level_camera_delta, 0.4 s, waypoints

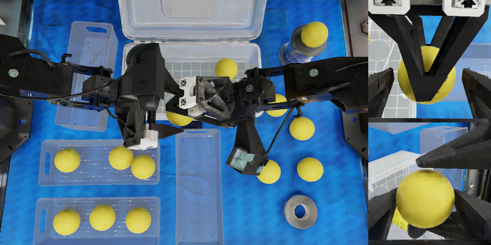R -3 498 126, -77 64 -1, -64 -77 2, 52. L -9 496 125, 76 64 -3, 0 -4 -100, 62. Camera 678, 0 98 20, 100 0 0

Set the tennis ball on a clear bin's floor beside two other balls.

R500500499500500500494 L500500501501501500485
